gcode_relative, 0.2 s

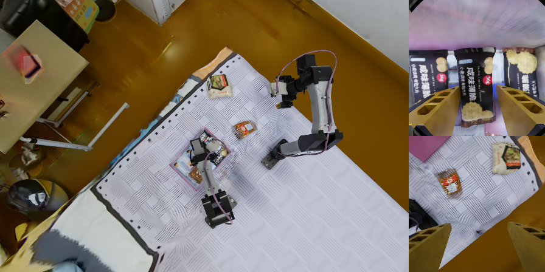R 252 -377 234, 26 24 -94, 78 -62 6, 93. L 293 32 20, -1 -38 -92, -100 -5 3, 58. Camera 281 84 1085, 9 -8 -99, -70 -71 0

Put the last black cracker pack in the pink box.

T1 G91 G1 X0.0 Y0.0 Z0.0 A0.0 B0.0 C0.0 S94.3
T2 G91 G1 X-0.9 Y2.4 Z23.1 A0.3 B0.3 C0.1 S59.0
